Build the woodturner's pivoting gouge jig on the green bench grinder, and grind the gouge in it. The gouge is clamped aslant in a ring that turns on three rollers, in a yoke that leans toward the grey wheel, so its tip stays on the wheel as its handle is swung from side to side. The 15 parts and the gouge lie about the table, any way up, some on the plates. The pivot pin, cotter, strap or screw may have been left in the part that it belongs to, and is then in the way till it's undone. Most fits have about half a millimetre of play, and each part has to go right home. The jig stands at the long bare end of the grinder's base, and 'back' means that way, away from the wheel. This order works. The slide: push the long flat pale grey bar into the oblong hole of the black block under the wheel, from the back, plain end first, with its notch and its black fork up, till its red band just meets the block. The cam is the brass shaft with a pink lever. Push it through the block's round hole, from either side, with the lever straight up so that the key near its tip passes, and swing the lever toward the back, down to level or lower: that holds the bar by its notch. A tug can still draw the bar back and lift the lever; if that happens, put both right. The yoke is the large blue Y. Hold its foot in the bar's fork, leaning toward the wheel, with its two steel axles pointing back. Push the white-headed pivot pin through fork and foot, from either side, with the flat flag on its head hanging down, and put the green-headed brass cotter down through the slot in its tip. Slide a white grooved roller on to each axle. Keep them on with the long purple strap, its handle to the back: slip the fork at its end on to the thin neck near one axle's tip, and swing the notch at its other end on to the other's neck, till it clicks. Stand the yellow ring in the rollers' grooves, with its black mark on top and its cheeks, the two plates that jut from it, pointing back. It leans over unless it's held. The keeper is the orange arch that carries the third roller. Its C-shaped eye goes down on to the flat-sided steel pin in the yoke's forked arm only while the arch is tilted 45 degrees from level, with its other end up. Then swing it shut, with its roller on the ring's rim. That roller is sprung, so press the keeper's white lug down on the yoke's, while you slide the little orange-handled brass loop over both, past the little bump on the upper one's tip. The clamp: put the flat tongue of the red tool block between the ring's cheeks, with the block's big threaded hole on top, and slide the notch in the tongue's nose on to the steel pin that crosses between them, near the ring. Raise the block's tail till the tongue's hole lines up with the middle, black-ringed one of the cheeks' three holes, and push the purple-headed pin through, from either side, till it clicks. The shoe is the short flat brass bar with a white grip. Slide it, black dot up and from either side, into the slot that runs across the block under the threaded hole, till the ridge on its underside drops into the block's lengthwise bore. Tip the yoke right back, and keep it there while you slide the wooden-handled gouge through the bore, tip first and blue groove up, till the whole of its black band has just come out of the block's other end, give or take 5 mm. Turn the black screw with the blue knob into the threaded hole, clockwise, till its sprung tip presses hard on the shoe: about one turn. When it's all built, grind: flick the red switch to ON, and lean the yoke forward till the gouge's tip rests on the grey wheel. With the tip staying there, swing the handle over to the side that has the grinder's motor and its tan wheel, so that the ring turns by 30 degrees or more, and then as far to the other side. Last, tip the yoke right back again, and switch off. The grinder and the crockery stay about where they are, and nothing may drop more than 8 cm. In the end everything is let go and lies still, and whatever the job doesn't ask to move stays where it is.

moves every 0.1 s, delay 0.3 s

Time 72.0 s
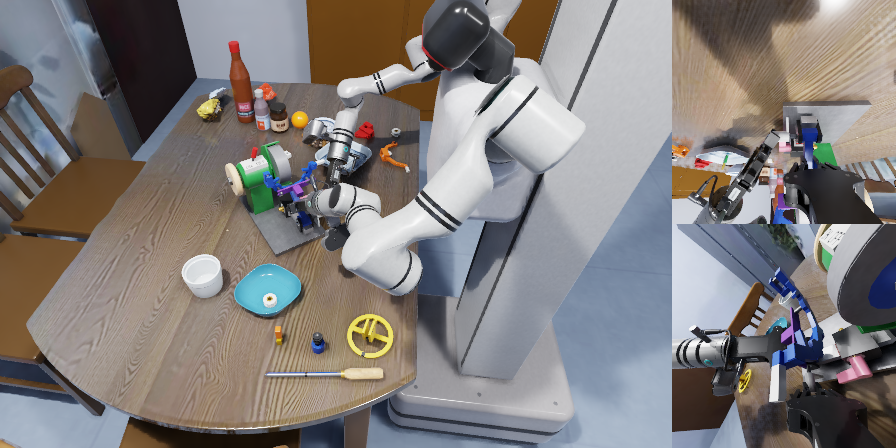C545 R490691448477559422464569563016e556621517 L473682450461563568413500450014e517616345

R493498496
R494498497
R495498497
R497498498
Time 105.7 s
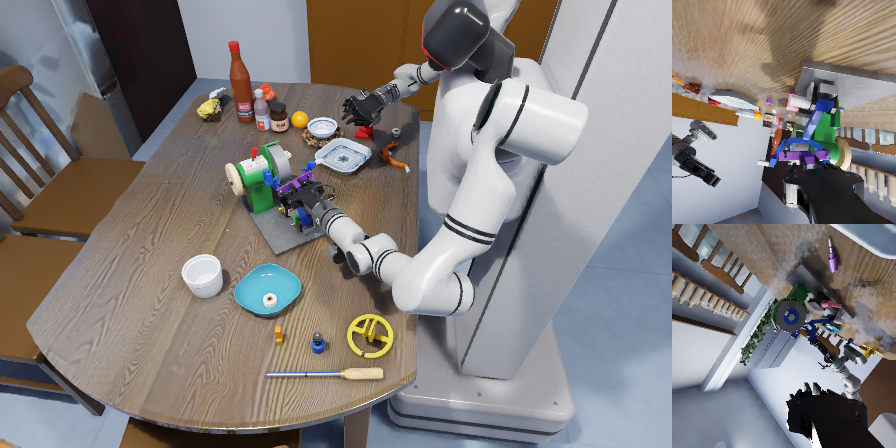C545 R505644486441489420563557446011e580620522 L473666451452518586416519449017e536625340

L500497501
L500498500
L500498500
L500498500
L500498500
L500498500
L500498500
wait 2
L502499502
L505500503
L505500502
L505500503
L506500504
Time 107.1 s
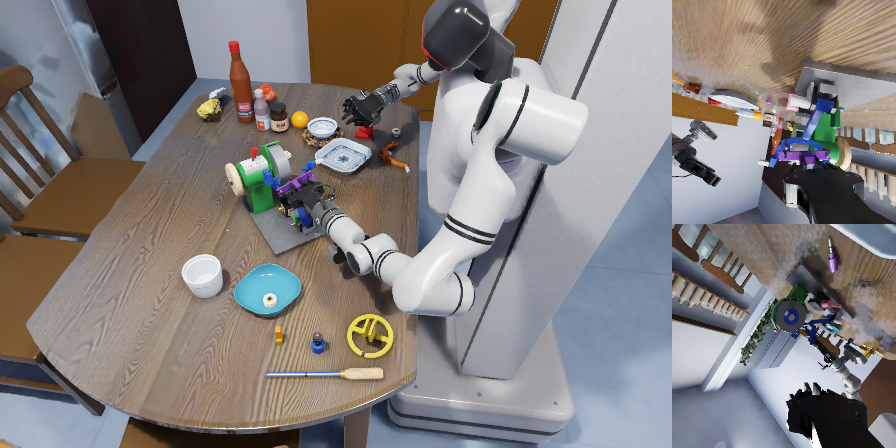C545 R505644486441489420563557446011e580620522 L474666451451517586416519449017e537626340

L506500504
L504502502
L504502502
L503501501
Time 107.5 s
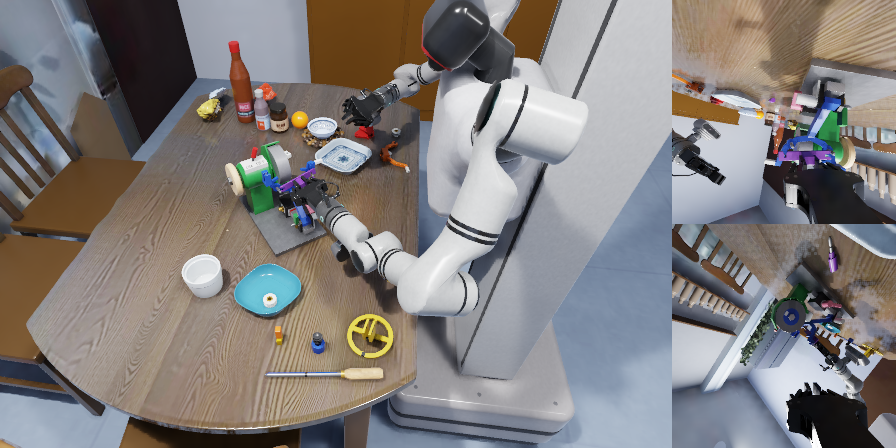C545 R505644486441489420563557446011e580620522 L476665452451517586416519449018e538626340

L501502500
L500503499
L500503500
L500503500
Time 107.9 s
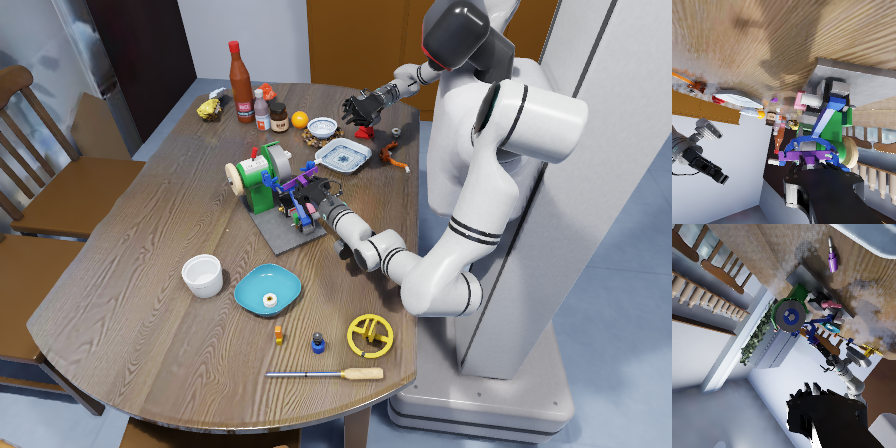C545 R505644486441489420563557446011e580620522 L477665453451517586416519449018e539627341

L500503500
L500502499
hold
L500502500
L500503500
L500503500
L500502500
hold
hold
L500502500
L500502500
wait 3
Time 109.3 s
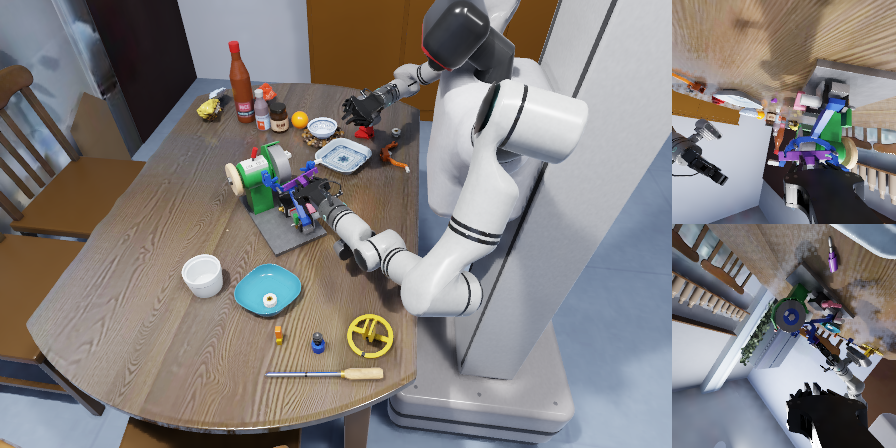C545 R505644486441489420563557446011e580620522 L477665453451517586416519449018e540627340

hold
L505500491
L511500482498501499490
L513503477493503496490
L512505478489505494490
L511507479483507492490
L510509481479508490490
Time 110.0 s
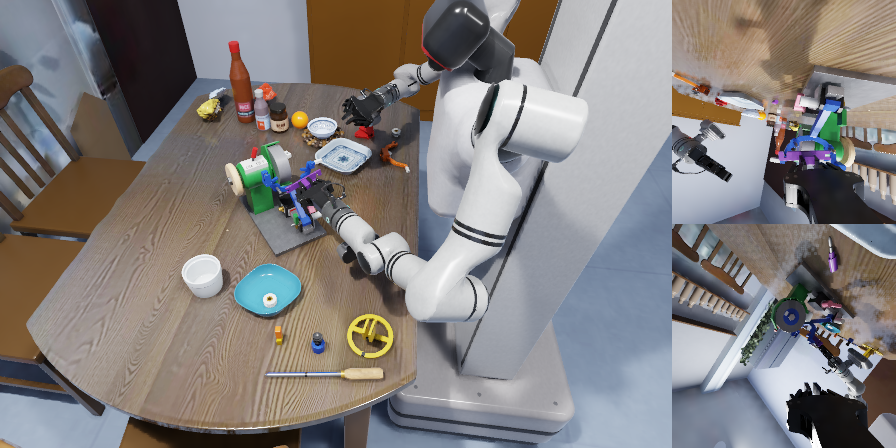C545 R505644486441489420563557446011e580620522 L481665447455524586415519451018e538622334

L510510483476508490490
L510512484474508491490
L510512486474508492490
L509513487474507492490e448467523
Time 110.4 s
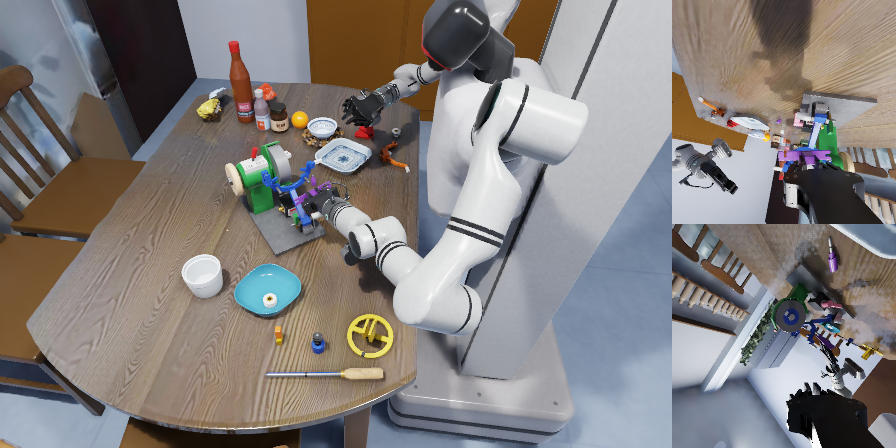C545 R505644486441489420563557446011e580620522 L485669441468550580413518454018e529613329

L509514488474505492490
L509514489473505493490
L510516491473504493490
L511516494474503492490
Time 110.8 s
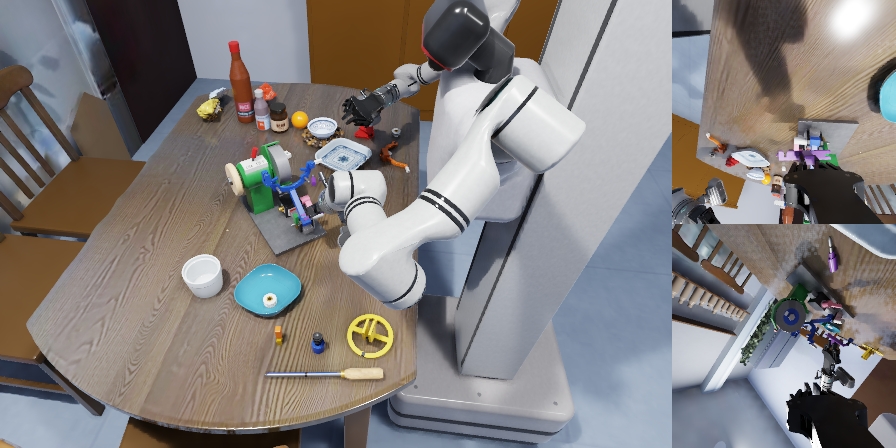C545 R505644486441489420563557446011e580620522 L490676434484583554411512455018e510601339

L512519495474501491490
L512520497474499491490
L512521499477498492490
L512522501480497493490
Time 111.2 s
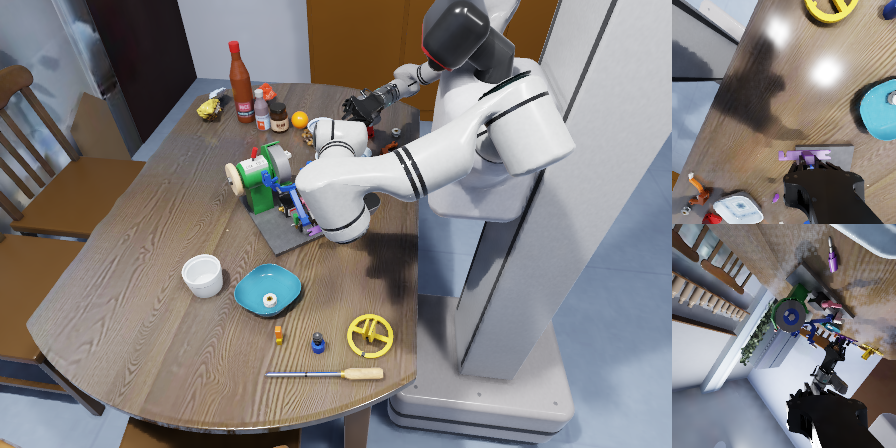C545 R505644486441489420563557446011e580620522 L492684430495598519412505452018e499594362

L510521500485497495490
L510518502490498496490
L506513500495499498490
L504508501
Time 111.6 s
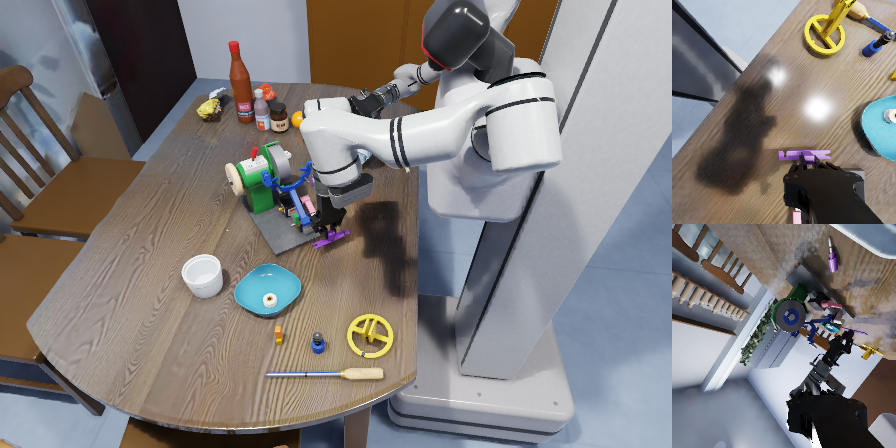C545 R505644486441489420563557446011e580620522 L495691429503600495415500448018e500594381

L501504500
hold
hold
hold
